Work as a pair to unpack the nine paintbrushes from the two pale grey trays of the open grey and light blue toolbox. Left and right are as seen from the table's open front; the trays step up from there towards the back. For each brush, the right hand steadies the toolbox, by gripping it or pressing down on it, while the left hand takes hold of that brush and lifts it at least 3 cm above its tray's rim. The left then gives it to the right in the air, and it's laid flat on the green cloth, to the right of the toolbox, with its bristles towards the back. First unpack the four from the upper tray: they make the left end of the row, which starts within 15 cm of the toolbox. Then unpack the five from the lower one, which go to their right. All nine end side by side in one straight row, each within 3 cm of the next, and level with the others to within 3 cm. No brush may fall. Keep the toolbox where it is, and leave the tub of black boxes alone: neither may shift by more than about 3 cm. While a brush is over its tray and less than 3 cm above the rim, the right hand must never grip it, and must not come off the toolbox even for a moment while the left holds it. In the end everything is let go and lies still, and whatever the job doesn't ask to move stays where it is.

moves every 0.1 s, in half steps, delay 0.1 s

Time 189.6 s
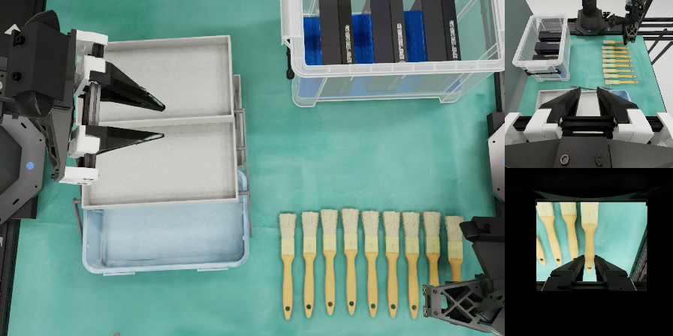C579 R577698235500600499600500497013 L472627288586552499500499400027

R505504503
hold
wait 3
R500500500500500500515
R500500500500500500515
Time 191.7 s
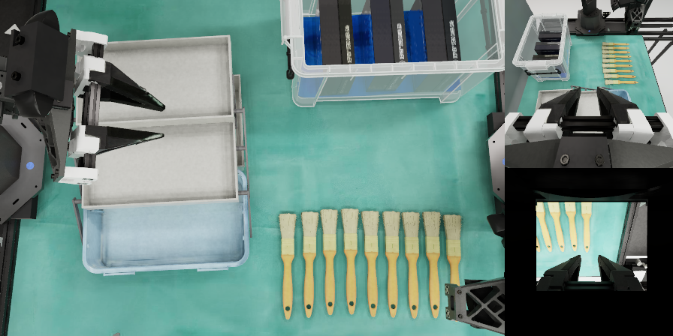C579 R579677236502600501600498497027 L472627288586552499500499400027

R491470492
R492484494
R489488494
R491488492
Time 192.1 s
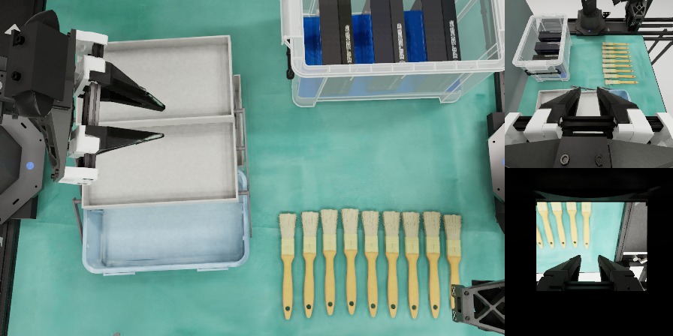C579 R579675236502600502600498497027 L472627288586552499500499400027

R489490494
R492492497
R495494497
R499496498
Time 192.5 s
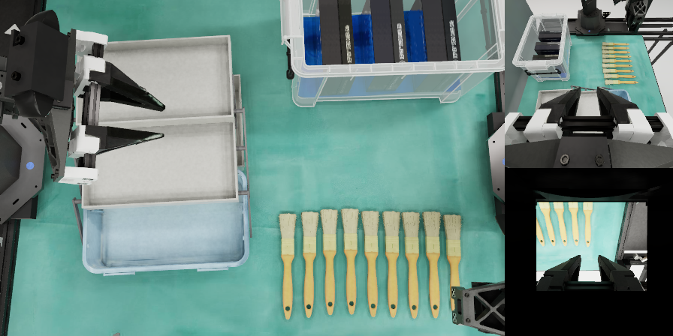C579 R578674235501600500600499498027 L472627288586552499500499400027

R499498498
hold
hold
hold
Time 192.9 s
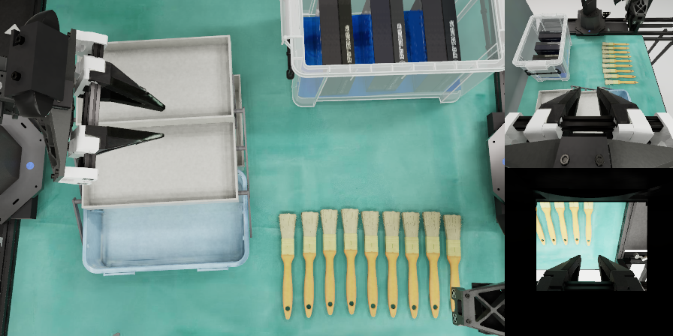C579 R578674235501600500600499497027 L472627288586552499500499400027

hold
hold
hold
hold
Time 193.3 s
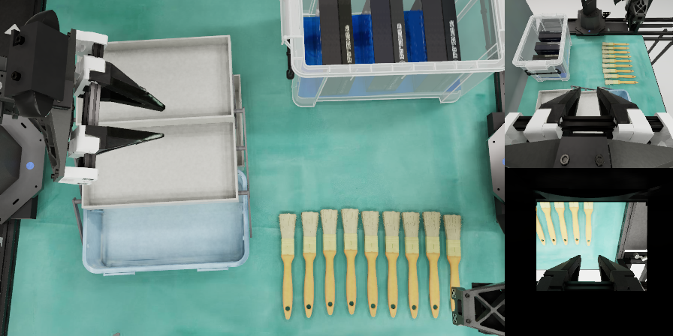C579 R578674235501600500600499497027 L472627288586552499500499400027

hold
hold
hold
hold
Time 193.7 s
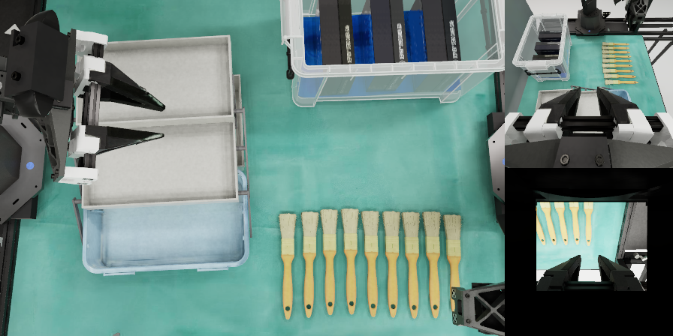C579 R578674235501600500600499497027 L472627288586552499500499400027

hold
hold
hold
hold
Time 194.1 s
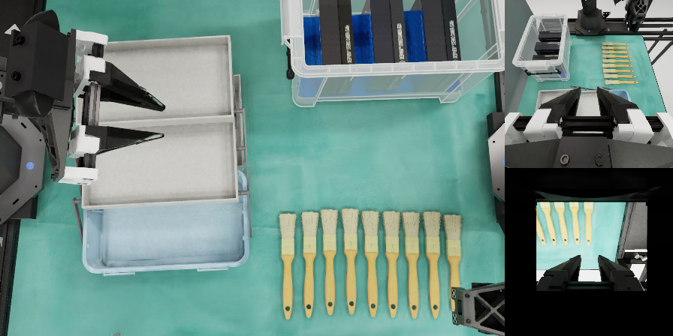C579 R578674235501600500600499497027 L472627288586552499500499400027

done
